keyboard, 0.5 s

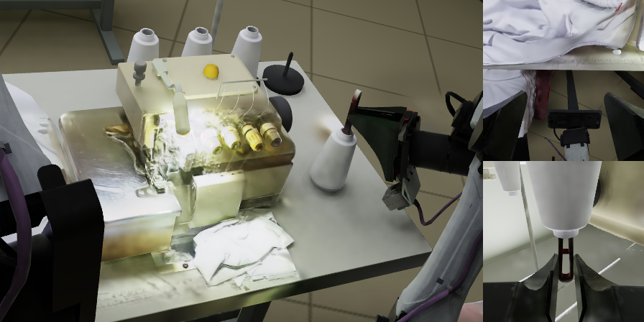R 315 568 780, -84 33 42, -46 -3 -89, 17. L -214 397 449, -18 88 44, 92 -1 38, 87. Camera 714, 15 66 74, 98 -22 0

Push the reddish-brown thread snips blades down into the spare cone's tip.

R> x17
